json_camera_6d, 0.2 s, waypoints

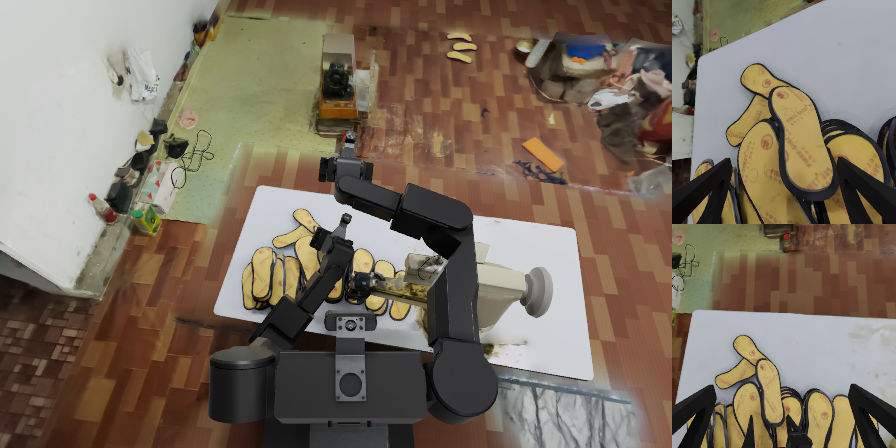R 26 -145 1169, -2 -5 100, 99 11 2, 99. L -26 52 1305, -22 -15 96, 88 39 26, 79. Camera 1312, 2 -50 -86
{"right": {"position": [0.026, -0.145, 1.169], "rotation": [0.112, -0.993, -0.048, 0.994, 0.111, 0.024], "gripper": 0.099}, "left": {"position": [-0.026, 0.052, 1.305], "rotation": [0.419, -0.906, -0.052, 0.882, 0.393, 0.260], "gripper": 0.079}}

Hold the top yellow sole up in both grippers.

{"right": {"position": [0.026, -0.145, 1.169], "rotation": [0.112, -0.993, -0.047, 0.994, 0.111, 0.024], "gripper": 0.099}, "left": {"position": [-0.021, 0.059, 1.315], "rotation": [0.435, -0.900, -0.009, 0.868, 0.417, 0.270], "gripper": 0.086}}
